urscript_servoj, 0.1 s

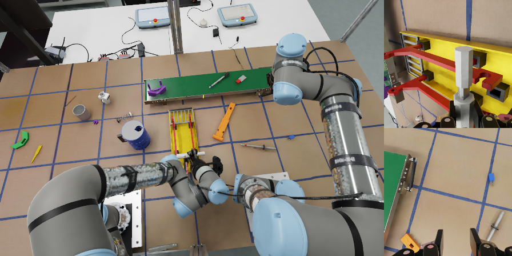R joints 73 -109 113 -105 -101 59, 406 -413 304, 7 -24 -97, -97 -26 -1, 35. L joints -157 -107 -128 -33 138 18, 240 -13 106, 68 25 -69, -71 0 -70, 23. Camera -36 -11 1019, 42 -3 -91, -11 -99 -2
servoj([1.2799, -1.8955, 1.9800, -1.8312, -1.7673, 1.0237]) # right
rq_move(154) # right
servoj([-2.7440, -1.8616, -2.2402, -0.5828, 2.4108, 0.3205]) # left
rq_move(189) # left

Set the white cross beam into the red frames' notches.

rq_move(157) # right
servoj([-2.7453, -1.8682, -2.2412, -0.5785, 2.4111, 0.3193]) # left
rq_move(254) # left
